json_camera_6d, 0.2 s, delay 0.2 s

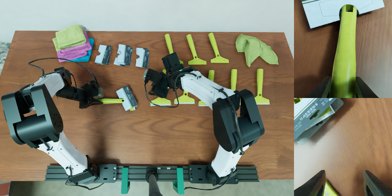R 24 -42 790, -56 19 81, 31 -85 42, 43. L -224 10 793, 64 22 73, 13 91 -38, 26. Camera 794, 1 -34 -94
{"right": {"position": [0.024, -0.042, 0.790], "rotation": [-0.768, -0.487, -0.416, 0.313, -0.852, 0.419], "gripper": 0.043}, "left": {"position": [-0.224, 0.010, 0.793], "rotation": [0.756, -0.340, -0.560, 0.127, 0.915, -0.384], "gripper": 0.026}}

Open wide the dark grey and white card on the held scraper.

{"right": {"position": [0.006, -0.027, 0.801], "rotation": [-0.563, -0.176, -0.808, -0.223, -0.909, 0.353], "gripper": 0.036}, "left": {"position": [-0.220, 0.010, 0.809], "rotation": [0.794, -0.295, -0.532, 0.113, 0.931, -0.347], "gripper": 0.000}}
